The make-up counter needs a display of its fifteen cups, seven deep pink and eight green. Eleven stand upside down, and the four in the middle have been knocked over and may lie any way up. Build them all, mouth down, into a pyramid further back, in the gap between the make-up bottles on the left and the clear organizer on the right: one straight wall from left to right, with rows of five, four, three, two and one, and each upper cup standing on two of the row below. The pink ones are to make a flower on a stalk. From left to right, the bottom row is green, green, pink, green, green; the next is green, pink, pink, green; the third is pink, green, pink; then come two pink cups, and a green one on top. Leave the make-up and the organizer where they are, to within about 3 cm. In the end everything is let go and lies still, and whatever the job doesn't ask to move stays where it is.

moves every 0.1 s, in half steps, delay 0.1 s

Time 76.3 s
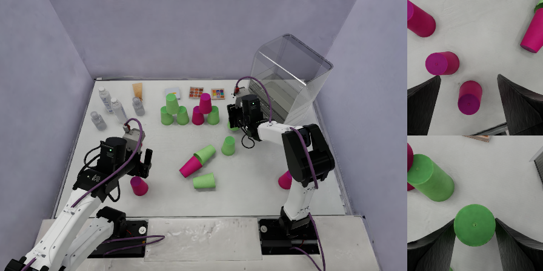C558 R534715412471555578594499535049 L444698346525566571594500467077

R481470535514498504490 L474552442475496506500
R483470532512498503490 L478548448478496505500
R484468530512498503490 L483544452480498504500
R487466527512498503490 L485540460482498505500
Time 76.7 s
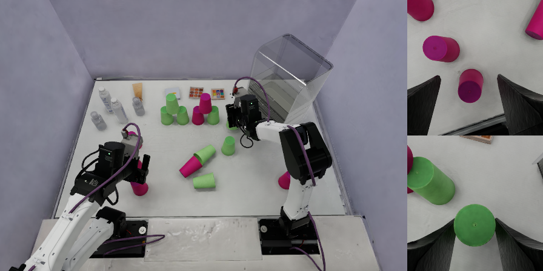C558 R533716413471555578594499535049 L441701341522570567595500469077

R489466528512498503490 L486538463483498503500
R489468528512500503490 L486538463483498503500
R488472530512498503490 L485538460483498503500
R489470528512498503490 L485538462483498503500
